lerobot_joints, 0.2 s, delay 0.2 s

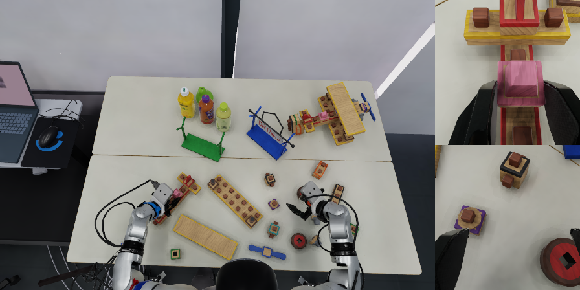R joints -26 -47 2 6 16 36 55, 326 -205 78, 54 53 -65, 70 -71 -1, 81. L joints -22 62 -15 11 -40 21 -38, 330 218 57, 60 -50 -63, -64 -77 0, 31. Camera 41 49 1048, 44 2 -90, 2 -100 -2
{"right_j1.pos": -26.2, "right_j2.pos": -47.0, "right_j3.pos": 2.1, "right_j4.pos": 5.7, "right_j5.pos": 15.7, "right_j6.pos": 36.3, "right_j7.pos": 55.5, "right_grip.pos": 100, "left_j1.pos": -22.4, "left_j2.pos": 62.5, "left_j3.pos": -15.5, "left_j4.pos": 10.8, "left_j5.pos": -40.4, "left_j6.pos": 21.4, "left_j7.pos": -37.8, "left_grip.pos": 38}

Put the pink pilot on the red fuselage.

{"right_j1.pos": -26.2, "right_j2.pos": -47.0, "right_j3.pos": 2.1, "right_j4.pos": 5.7, "right_j5.pos": 15.7, "right_j6.pos": 36.3, "right_j7.pos": 55.5, "right_grip.pos": 99, "left_j1.pos": -21.4, "left_j2.pos": 64.0, "left_j3.pos": -14.1, "left_j4.pos": 8.2, "left_j5.pos": -41.6, "left_j6.pos": 24.1, "left_j7.pos": -37.3, "left_grip.pos": 20}
